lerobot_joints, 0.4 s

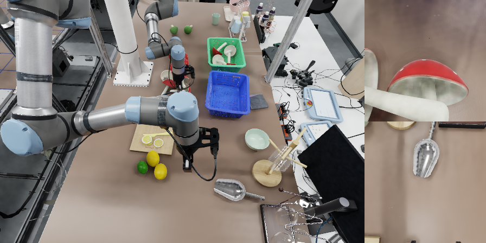R joints 101 -96 110 -107 131 -8, 434 -835 332, 10 -6 -99, -1 -100 5, 52. L joints -17 -165 -54 -96 -101 -94, 347 -207 51, 0 -1 -100, 26 -96 1, 19. Camera 420 -1130 1011, -3 57 -82, 100 6 1
{"right_j1.pos": 100.7, "right_j2.pos": -95.5, "right_j3.pos": 110.4, "right_j4.pos": -106.6, "right_j5.pos": 131.5, "right_j6.pos": -8.4, "right_grip.pos": 59, "left_j1.pos": -17.2, "left_j2.pos": -165.1, "left_j3.pos": -54.1, "left_j4.pos": -96.2, "left_j5.pos": -101.1, "left_j6.pos": -93.5, "left_grip.pos": 21}

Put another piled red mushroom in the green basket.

{"right_j1.pos": 100.7, "right_j2.pos": -95.5, "right_j3.pos": 110.4, "right_j4.pos": -106.6, "right_j5.pos": 131.5, "right_j6.pos": -8.4, "right_grip.pos": 59, "left_j1.pos": -17.5, "left_j2.pos": -166.2, "left_j3.pos": -55.3, "left_j4.pos": -93.4, "left_j5.pos": -101.2, "left_j6.pos": -93.2, "left_grip.pos": 0}
